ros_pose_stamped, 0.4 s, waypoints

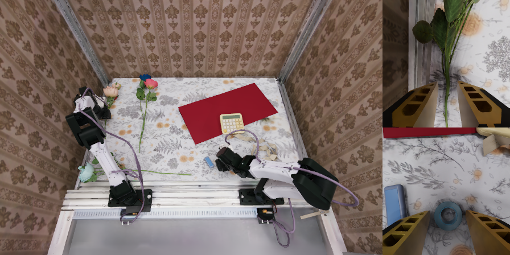R 180 -154 14, 51 15 -85, 31 -95 2, 57. L 449 523 20, 26 3 -97, 15 -99 1, 27. Camera -175 7 948, 51 1 -86, 0 -100 -2
right_pose: {position: {x: 0.1804, y: -0.1541, z: 0.0137}, orientation: {x: -0.949, y: -0.155, z: -0.272, w: 0.034}}
right_gripper: {position: 0.0570}
left_pose: {position: {x: 0.4487, y: 0.5228, z: 0.0196}, orientation: {x: -0.989, y: -0.073, z: -0.130, w: 0.006}}
left_gripper: {position: 0.0275}

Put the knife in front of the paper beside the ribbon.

right_pose: {position: {x: 0.1847, y: -0.1747, z: 0.0727}, orientation: {x: -0.956, y: -0.151, z: -0.253, w: 0.018}}
right_gripper: {position: 0.0578}
left_pose: {position: {x: 0.4456, y: 0.5141, z: 0.0842}, orientation: {x: -0.990, y: -0.063, z: -0.129, w: 0.002}}
left_gripper: {position: 0.0281}
